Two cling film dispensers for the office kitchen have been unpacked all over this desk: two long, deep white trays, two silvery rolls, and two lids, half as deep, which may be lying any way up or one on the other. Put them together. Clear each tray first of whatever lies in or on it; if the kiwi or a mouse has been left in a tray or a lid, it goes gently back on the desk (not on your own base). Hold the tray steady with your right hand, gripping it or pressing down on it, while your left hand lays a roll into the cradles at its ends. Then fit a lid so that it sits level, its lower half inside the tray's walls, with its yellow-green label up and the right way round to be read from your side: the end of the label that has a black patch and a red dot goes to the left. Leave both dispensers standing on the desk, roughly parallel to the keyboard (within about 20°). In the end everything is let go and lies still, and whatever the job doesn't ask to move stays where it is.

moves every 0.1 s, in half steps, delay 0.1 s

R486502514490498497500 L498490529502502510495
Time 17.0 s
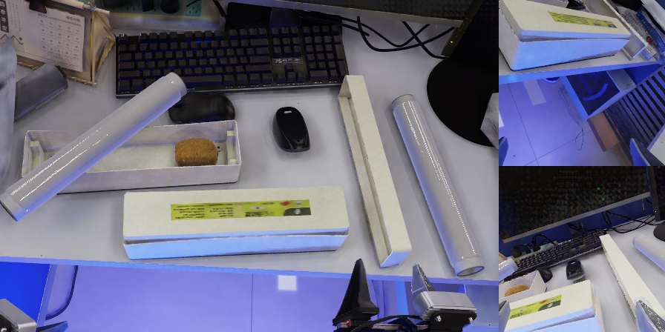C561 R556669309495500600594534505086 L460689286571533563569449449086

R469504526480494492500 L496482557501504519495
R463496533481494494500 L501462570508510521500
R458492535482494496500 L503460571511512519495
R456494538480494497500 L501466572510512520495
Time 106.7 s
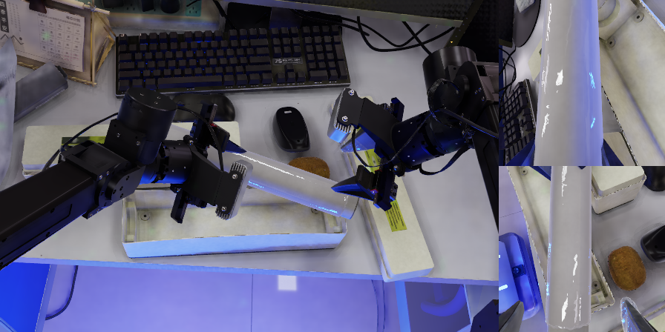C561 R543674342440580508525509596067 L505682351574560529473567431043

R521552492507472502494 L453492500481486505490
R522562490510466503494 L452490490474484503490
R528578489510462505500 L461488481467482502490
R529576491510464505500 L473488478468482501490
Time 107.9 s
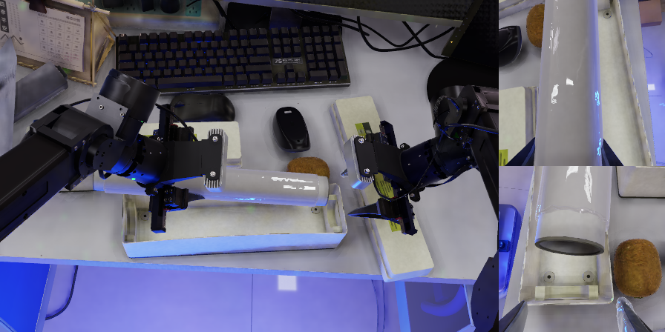C561 R549690341436576500495496600062 L495682342563577513496520402043

R502508489493500498500 L506504483478492500490
R502508489493500498500 L504506483480494499490
R502508489493500498500 L506506483482494498490
R503508490495500498500 L508506482482494496490
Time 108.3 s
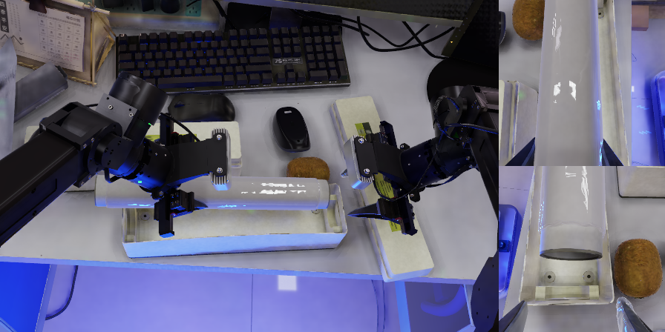C561 R549690341436576499495496600062 L496685339560579508504507400043

R503508490495500498500 L509504484483496496490
R503508490 L508500486488498496490
R504506492 L507496489492502496490
R504506492 L506494493496502495490
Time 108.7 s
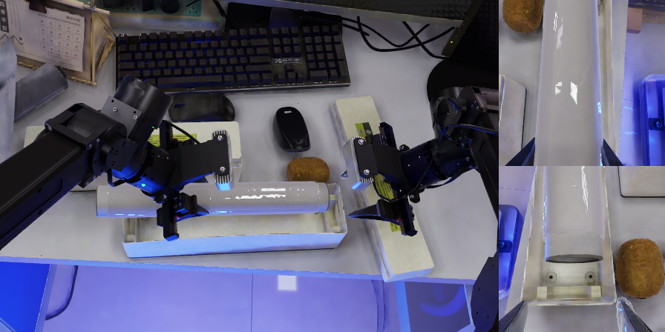C561 R549690340435576499495497600062 L496686338560580505507501400043

R504506492 L506494493496504495490
R504506494 L504494494
R504504494 L504494492
R504504494 L504494492
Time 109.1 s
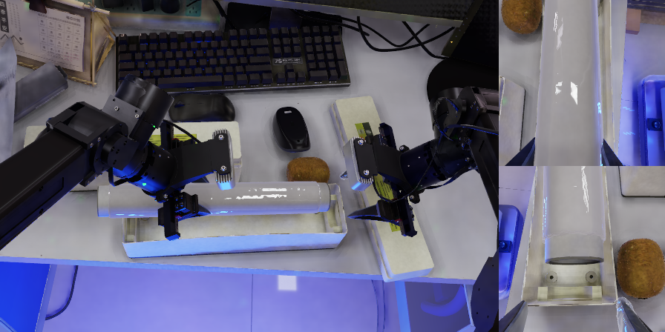C561 R549691340435576499495497600062 L496686338560580504507500400043

R504504494 L504494494
R504504494 L504494494
R502504495 L504494494
R502504495 L504494494
R502504495 L504494494
R502504495 L502496495
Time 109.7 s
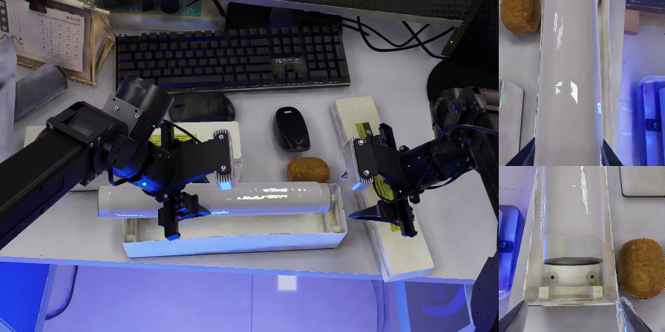C561 R549691340435576498495497600062 L497686337561579503506499400043

R503504497
R503504497
R503504497
R491522493497498497500 L506500498
R479542491494498496500 L513504500
R483544494 L517506500
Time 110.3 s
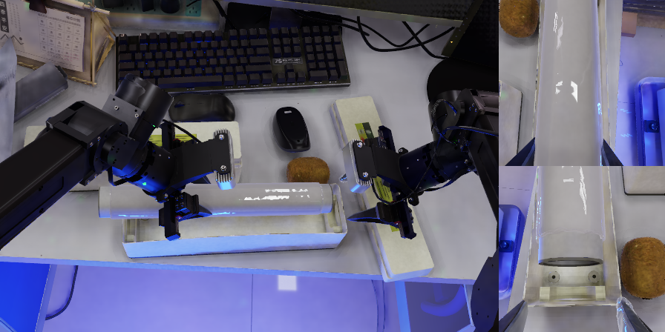C561 R548693339436577497494499600062 L497686337561579503506499400043

R494538500 L520506501502504499490
R503530501 L520510503
R509526501500502494500 L521516505
R511520500499500492500 L516520503
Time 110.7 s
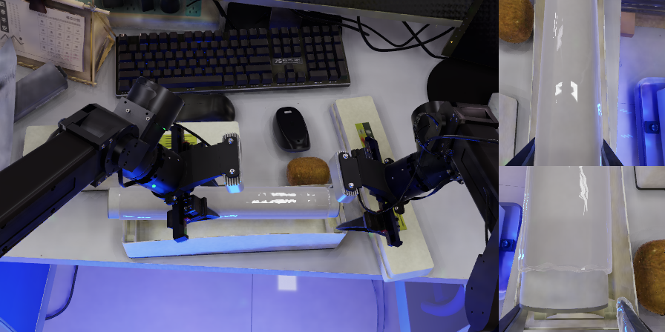C561 R546699339436577496494500600062 L501688337562579501503499400043

R515520499498500488500 L508522504
R514520497498498488500 L506520504
R514518497498498490500 L510518505
R514518497498498490500 L514510503
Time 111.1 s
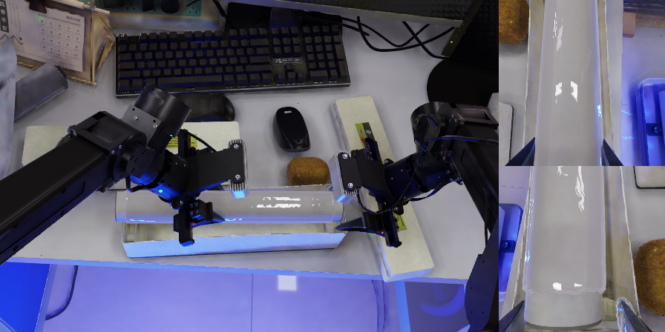C561 R546699339436577496494500600062 L503692338562578501503499400043

R514518497498498490500 L518506502
R514520497498498490500 L515502505
R514520497498498490500 L513502506502498499490
R514520497498498490500 L507508506503496497490
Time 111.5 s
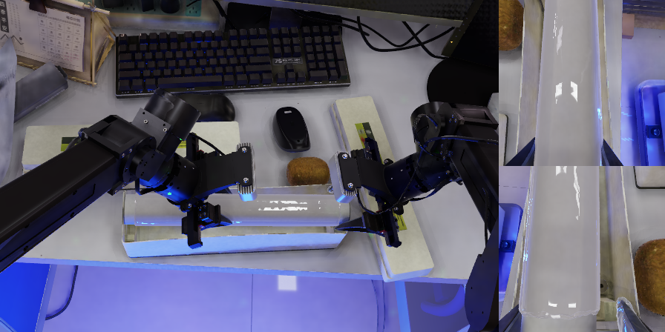C561 R546699339436577496494500600062 L505693337562578500503498400043

R514520497498498490500 L505510507504498492490
R514518497498500490500 L502510506502498493490
R514518497498500490500 L501504504502500493490
R514518497498500490500 L494502502
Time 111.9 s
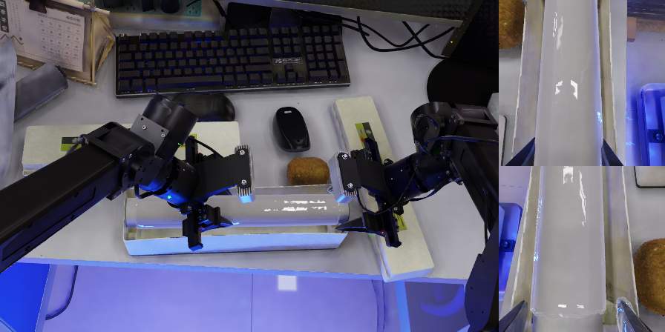C561 R546699339436577496494500600062 L505696338564576502504499400043

R514518497498498490500 L489502498502500499490
R514518497498498488500 L489502500
R514518497498498488500 L490502502503500503490
R514518497498498488500 L497510503503500501490
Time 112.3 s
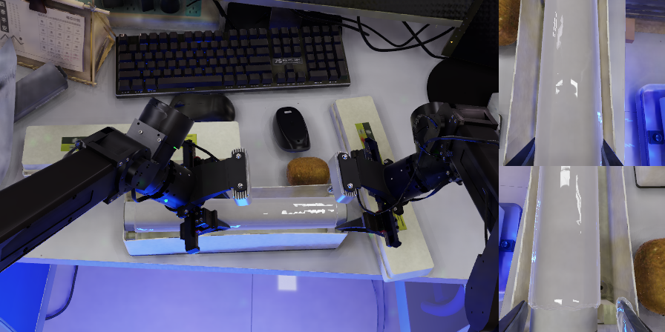C561 R546699339437577496494500600062 L505697337565576501503498400043

R516518496498500490500 L501516504
R516518496498500490500 L500516504501498497490
R515518499498498488500 L497516503502498495490
R516520498498498488500 L497514503
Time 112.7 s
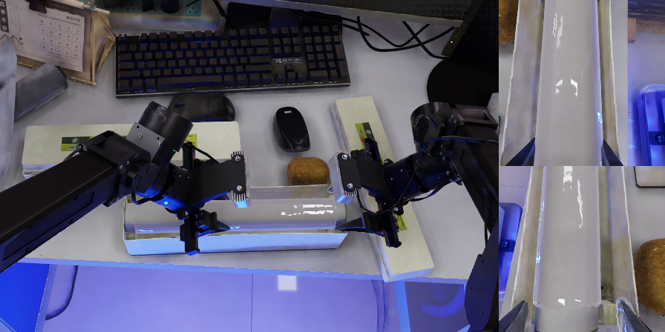C561 R546699339436577496494500600062 L504699337566575502504499400043

R516520496498498488500 L498512501
R516520498498500488500 L497510499
R516520498498500488500 L497510499
R516520498498500488500 L497508499498500501514
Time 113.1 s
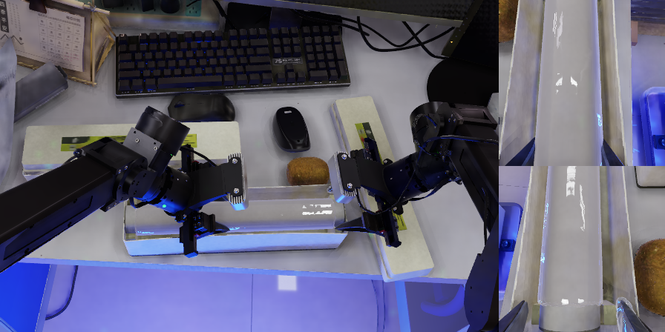C561 R546699339437577496494500600061 L504701338567574503504500400043

R516520498500500487500 L497506499498500501511
R518520497500500487500 L497502499498500501508
R518520497498500488500 L495504498
R518520497498498488500 L492496496
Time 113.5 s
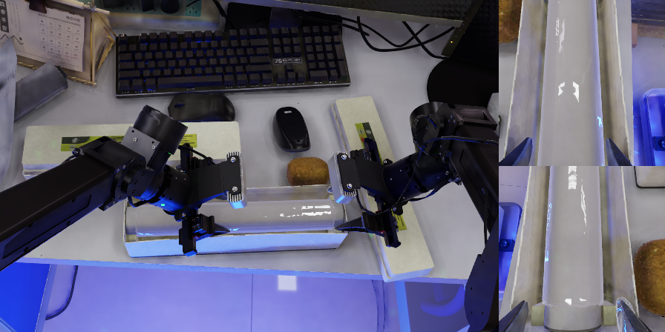C561 R546699339437577496494500600061 L504700338568573502504499400052

R518520497498500488500 L490486497
R514514497496500491500 L485466495
R509508496498500494500 L482450492
R506488498499500498500 L479442489
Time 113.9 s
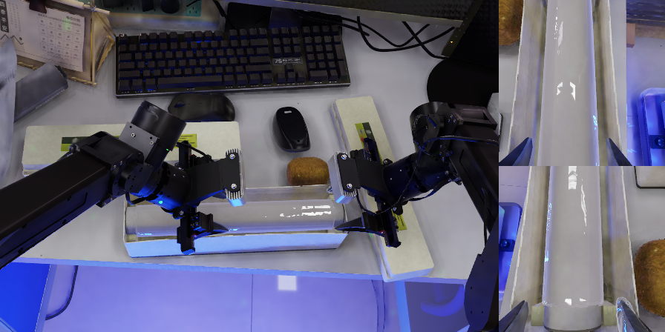C561 R546699339437577496494500600061 L503696337568573502504499400052

R501470497498502501500 L477442485
R499460498 L482466487
R495458498 L491490493
R491460499500502506500 L494506496
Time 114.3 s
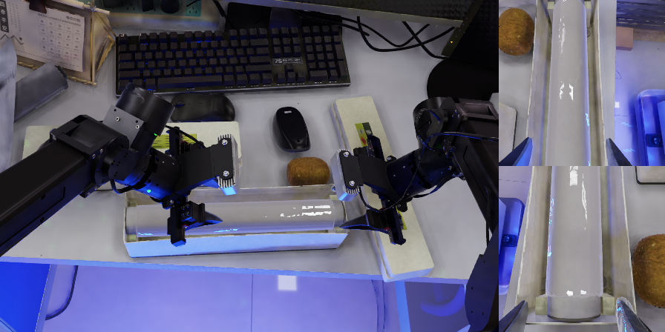C561 R547696339439579495493500600061 L501686336568573502504499400052

R491464499500502506500 L495506498
R491466499500502506500 L495506498
R491468499500502506500 L495506498
R493468498500502506500 L495506498
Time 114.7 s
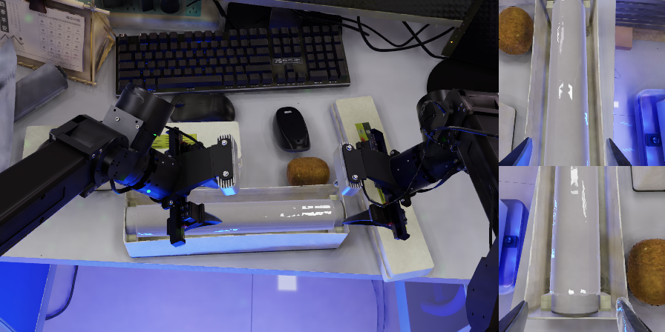C561 R547693339439579495493501600061 L501686336568573502504499400052

R491468499500502506500 L495506498
R491472499502502506500 L495506498
R491478499502502506500 L496506500
R491482499500502506500 L496504500
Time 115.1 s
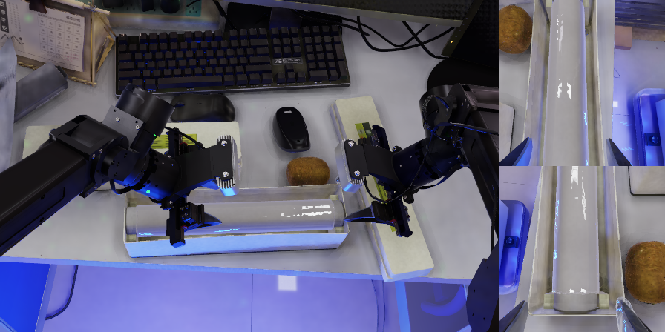C561 R547691339439579496493500600061 L500687336568574502504499400052

R491484499500502506500 L496502501
R491484499500502506500
R491486499500502506500
R491486499500502506500
R492486501500502506500
R492486501500502506500
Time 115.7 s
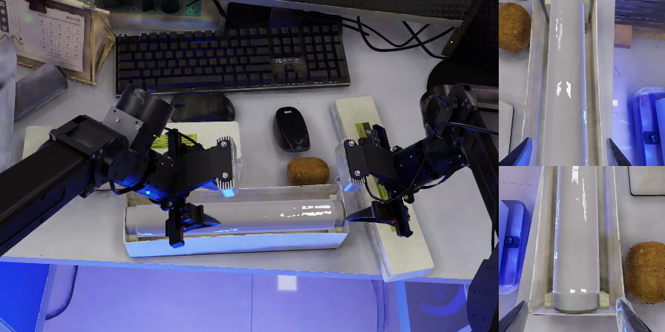C561 R547690339439579495493501600061 L500687336567574502504499400052

R491486499500502506500
R491486499500502506500
R491486499500502506500
R491486499500502506500
R498484507500512504500 L472490493498492505500
R504482516498524501500 L445478489497482510500
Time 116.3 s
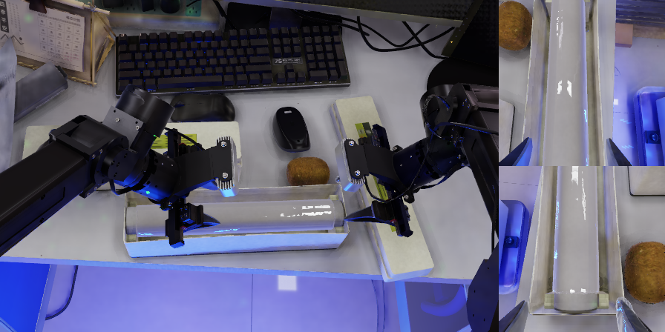C561 R547690339439579496494501600061 L499687335567575502504499400052

R508484521497528499500 L436476488497480510500
R510488522497528497506 L434478490495478510500
R512492521497530497506 L431482487493478511500
R512492521497528497500 L435480486493478509500
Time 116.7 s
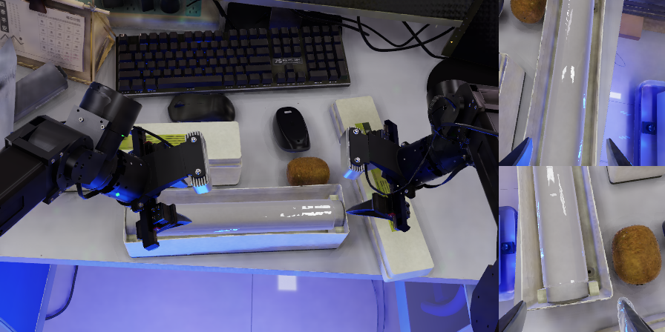C561 R550689343442581504512504599066 L486680333560579510518499402052

R510492522497528497505 L435480486493478509500
R512494521497530497500 L432480483493478511500
R512494521497528497500 L434482484493480511500
R512494521497528497500 L434482484493478511500
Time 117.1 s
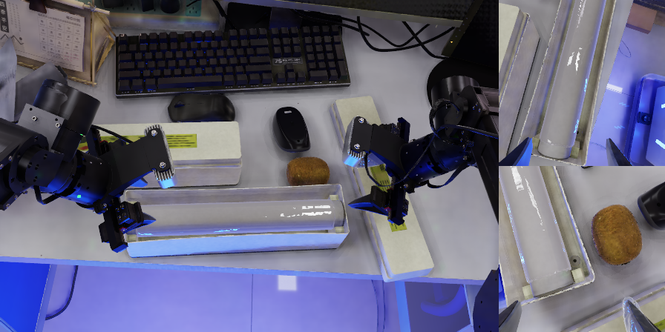C561 R552690346447584510527506596070 L475676330555582515529498404052

R512494521497530497500 L432484483493476509500
R510494522499528498500 L434484482495478508500
R511494519499528496507 L434482484495478510500
R512494521499530496507 L432482483493478511500
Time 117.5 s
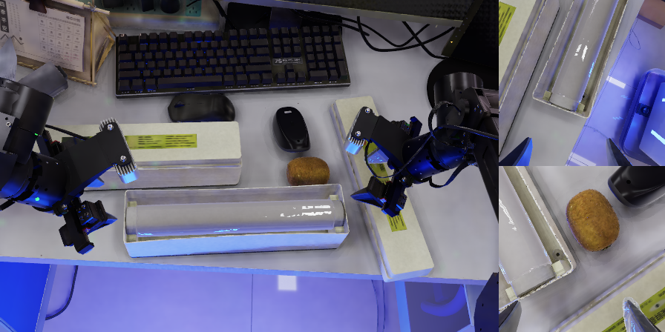C561 R555691350453587516544507590072 L462671327548585521542499409052

R511494519499528496500 L434484482493478509500
R512496521497532497500 L462492489496486506500
R515498524496538495500 L488498496497494503500
R517496528496542495507
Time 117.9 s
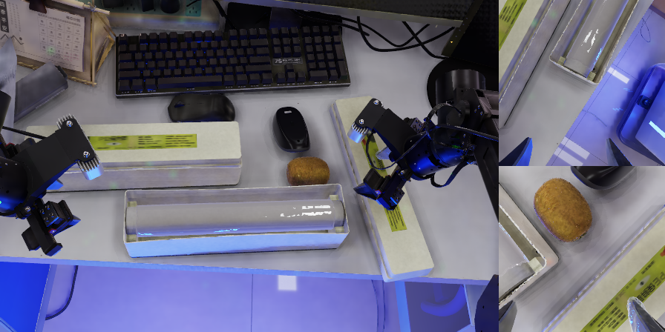C561 R559692353461589522561507579077 L452667325541588524551500414052

R515496529498542494507
R515496529499542496506 L501506502
R516498530499542496500 L501506502
R516500530498542494500
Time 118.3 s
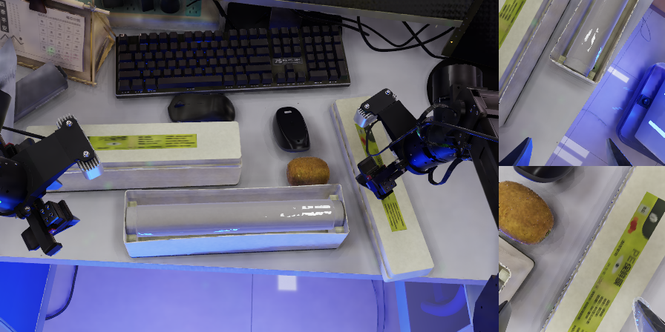C561 R564693358473592527579506561085 L452667325540588524552499414052

R515502529498542494500
R512504526499540496500
R509504524500536496500
R506502521501528497500
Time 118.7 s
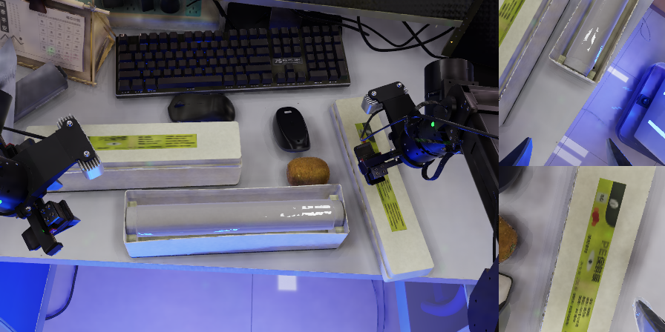C561 R568696362487595529593502536085 L452668325540589523552499415052

R505500519502524499500
R504502518502522499500
R503504518502520499500
R500504517502520499500
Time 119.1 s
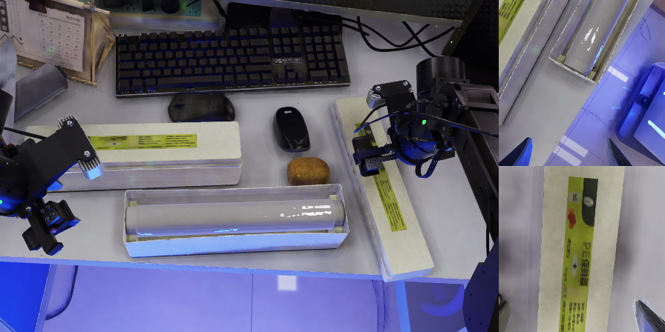C561 R570698364494595529597500523085 L452668325540589523552499415052

R499500515504514499500
R498496511504508500500
R497494510
R497494510
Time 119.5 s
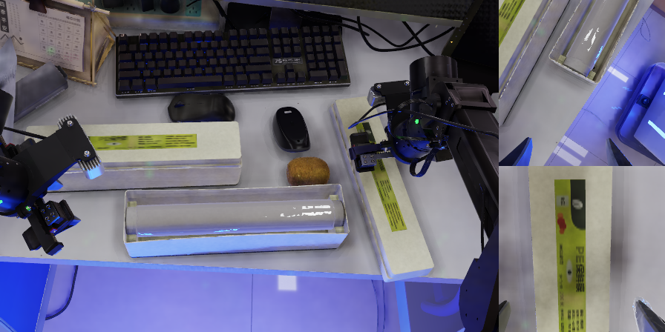C561 R570699365496596529598499517085 L452668325540589523552499415052

R496494508
R496494508
R495494508
R495494508
R496492508
R496492508
R496494508
R496494508
R495492508
R495494508
R494516513
R491540516506500504500
R491550516506500504500
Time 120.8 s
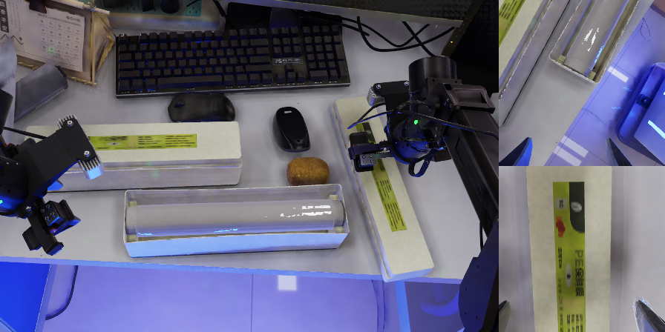C561 R570701366496595530599499517085 L452668325540589523552499415052

R491544516506500504500
R494526517507500502500
R492516514505500502500
R493504511
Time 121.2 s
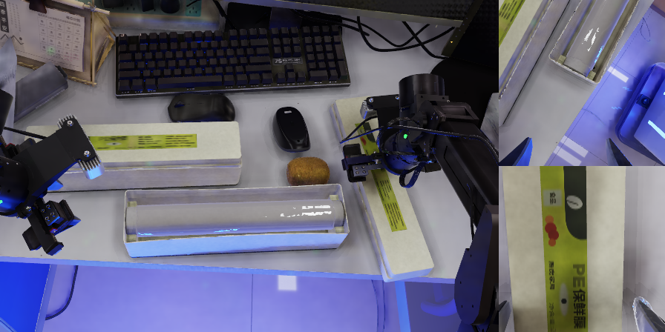C561 R570710367496595530599499517085 L452668325540589523552499415052

R495498508
R494496507503500503460
R494496507503500503460
R496496506503500503460
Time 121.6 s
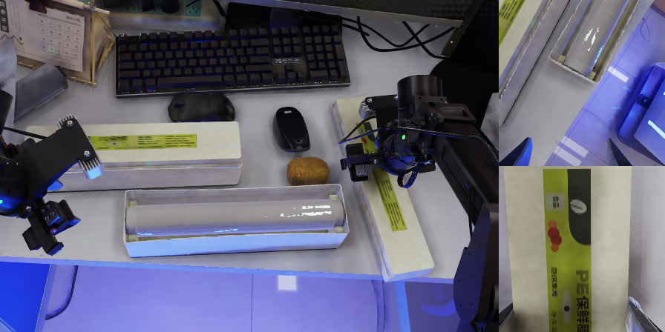C561 R570710368496595531599499517070 L452668325540589523552499415052

R496496506503500501460
R496496506503500501460
R495498504503500501460
R495494504
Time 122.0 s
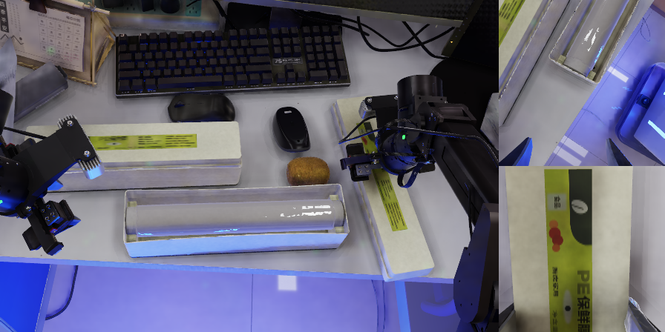C561 R570710368496595531599499517070 L452668325540589523552499415052

R496490506
R495476504
R495462504
R497440503
R497422503
R497442503
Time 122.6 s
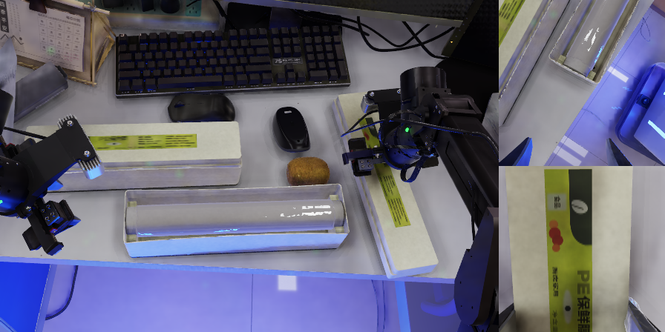C561 R570703368496595531599499517070 L452668325540589523552499415052

R496472501
R496490501
R497490503
R498490505
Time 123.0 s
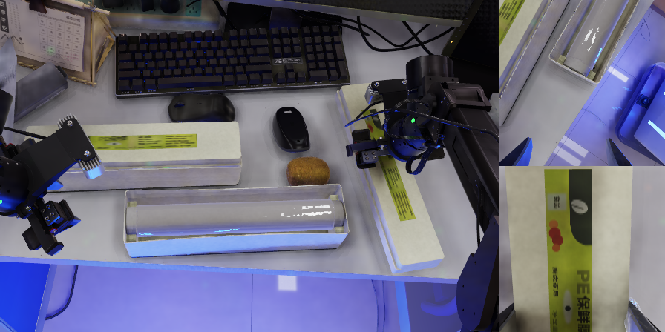C561 R570700368496595531599499517070 L452668325540589523552499415052

R498490505
R498490505
R496490506
R497490503
R499492503
R499494503
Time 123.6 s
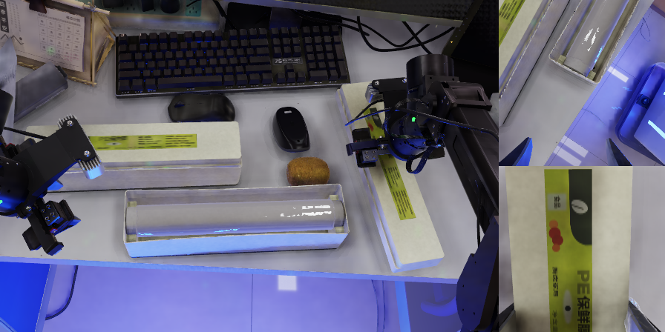C561 R569700368496595531599499517070 L452668325540589523552499415052

R497494503
R497494503
R499494503
R499494503
R496494501
R496494501
R499494503
R499494503
R481470494503482501490
R465446487504466500490
R448434481504456500490
R441436479504452500490
R434454473504452500490
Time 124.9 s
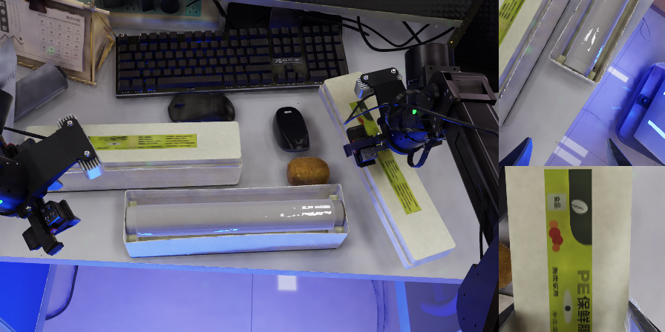C561 R563691366490594531594498535070 L452668325540589523552499415052

R431464470504454500490
R452478481503470501490
R450486480501470502490
R440486476503466501490
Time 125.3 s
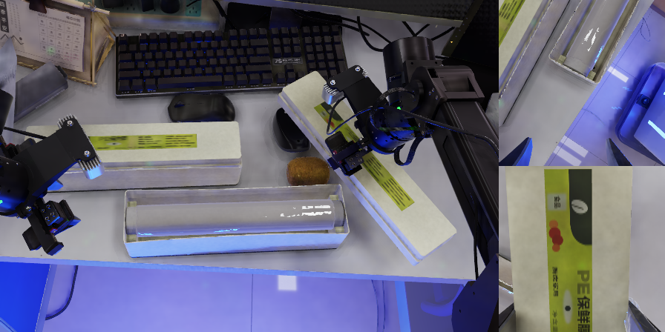C561 R551686361483594529582497558070 L452668325540589523552499415052

R448486481503472501490
R443488479503468503490
R439490474504464500490
R449490478504472500490
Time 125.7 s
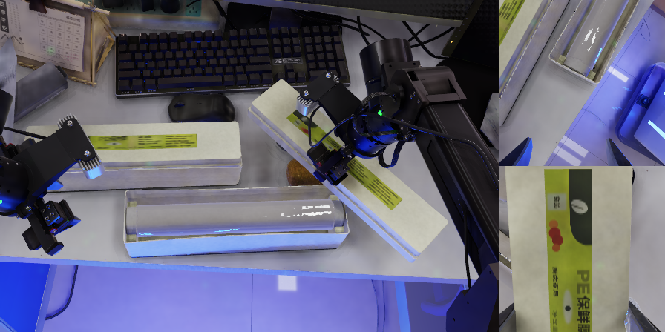C561 R542684357479594527570496571070 L452668325540589523552499415052

R440492476503470503490
R436494473503464501490
R451494478503472501490
R442494475503468503490
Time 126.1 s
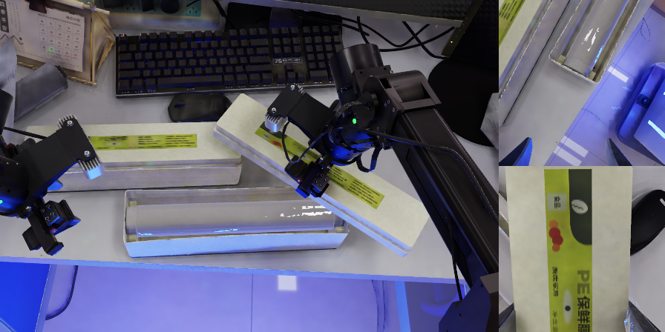C561 R530683351474594523553494585070 L452668325540589523552499415052

R434492473503464503490
R447494477503472501490
R442494475503470503490
R436498471503464501490
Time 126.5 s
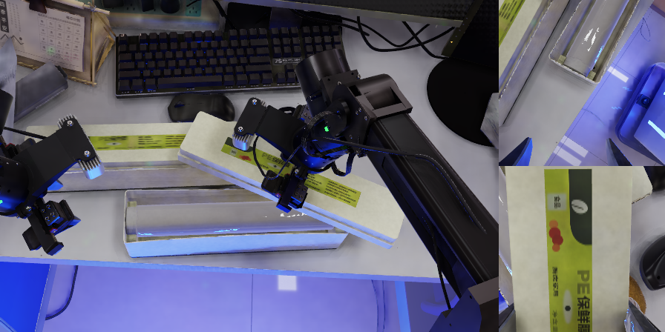C561 R521683347470593520539492592070 L452668325540589523552499415052

R449498478503472501490
R446500475501470504490
R449502478501472504490
R452502480501472502490
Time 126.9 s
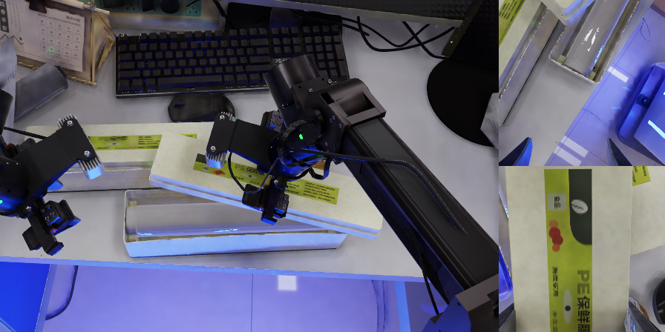C561 R512683343467593517521490597070 L452668325540589523552499415052

R462502484499480503490
R472502487501484502490
R474506486501484502490
R474506488501484502490
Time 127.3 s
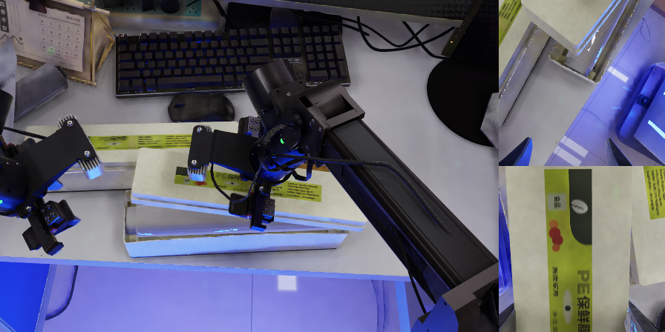C561 R506683340466593513509489599070 L452668325540589523552499415052

R475506490501486504490
R478504493500488504490
R478502493500488504490
R478504491500488504490
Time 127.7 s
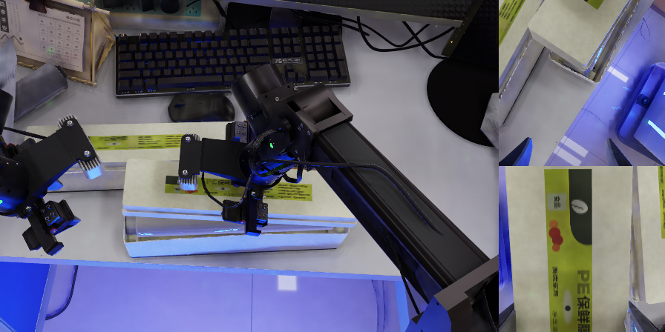C561 R503685338465593511502489599070 L452668325540589523552499415052

R479502489500488504490
R483502494500492504490
R488502496
R493500498
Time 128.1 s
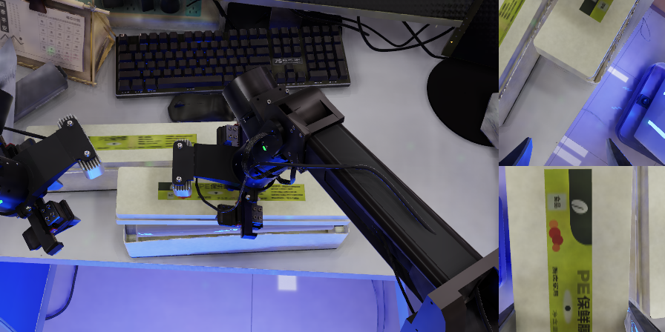C561 R501685337464593510498489599070 L452668325540589523552499415052

R493498498
R492498496
R492500496
R492498496
R493498498
R493500498
R493500498
R493498498
R493498498
R495498498
R495500498
R495500498
R492512496499496503490
R492526495498494505490
R492532495498494505490
R490528497498496505490
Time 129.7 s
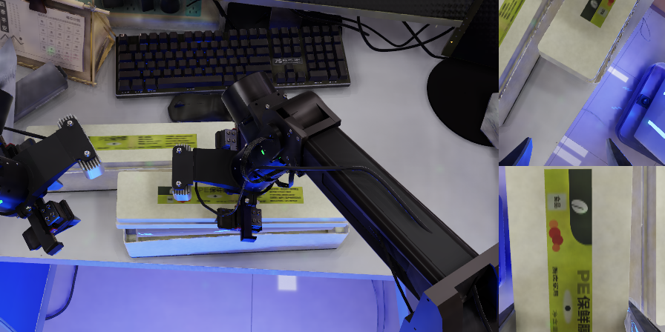C561 R500689337464593509496489599070 L452668325540589523552499415052

R492518496
R494512489
R497508486
R499502485
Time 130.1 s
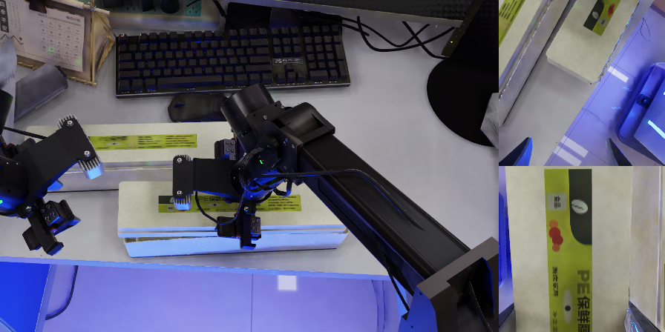C561 R501693335464593508496490599070 L452668325540589523552499415052

R504500492495498504490
R511504494488498502490
R511506496482496503490
R514510497479496501490
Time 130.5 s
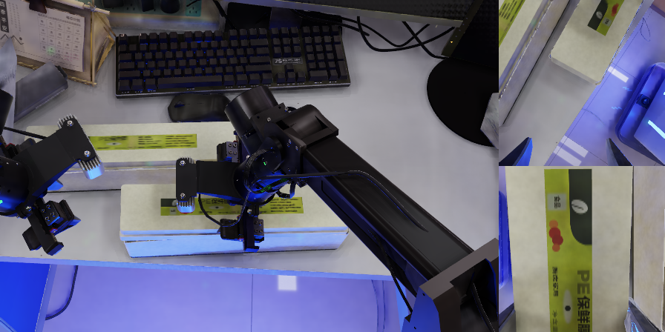C561 R502693335463593504495494600070 L452668325540589523552499415052

R506510498487498499490
R501512497492498495490
R499514496496500491490
R499516498498500490490
